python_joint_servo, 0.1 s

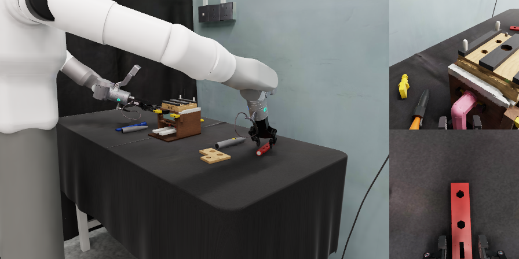R joints 67 38 -83 -46 68 37 14, 640 -313 30, 51 20 -84, 37 -93 0, 38. L joints -68 56 111 -85 -72 -22 -2, 527 168 86, 71 -62 -33, -66 -75 -1, 32. Camera -209 -975 360, 61 75 -26, 77 -63 -1
right.servo_j([1.165, 0.658, -1.441, -0.811, 1.190, 0.638, 0.247])
right.gripper.move(0.038)
left.servo_j([-1.189, 0.979, 1.933, -1.487, -1.254, -0.375, -0.033])
left.gripper.move(0.032)

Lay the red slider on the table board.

right.servo_j([1.162, 0.628, -1.450, -0.761, 1.180, 0.620, 0.268])
left.gripper.move(0.033)
